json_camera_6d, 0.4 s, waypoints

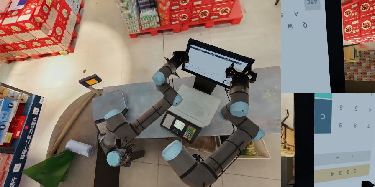R 592 -165 827, 35 -82 45, -93 -26 24, 88. L 315 -289 950, 68 -66 30, -72 -55 41, 0. Camera 1398, -24 -34 -91
{"right": {"position": [0.592, -0.165, 0.827], "rotation": [0.082, 0.505, 0.859, -0.934, -0.262, 0.243], "gripper": 0.088}, "left": {"position": [0.315, -0.289, 0.950], "rotation": [0.106, 0.501, 0.859, -0.722, -0.555, 0.413], "gripper": 0.000}}

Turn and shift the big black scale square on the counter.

{"right": {"position": [0.604, -0.197, 0.836], "rotation": [0.108, 0.519, 0.848, -0.976, -0.106, 0.189], "gripper": 0.088}, "left": {"position": [0.304, -0.266, 0.953], "rotation": [0.179, 0.541, 0.822, -0.807, -0.398, 0.437], "gripper": 0.000}}
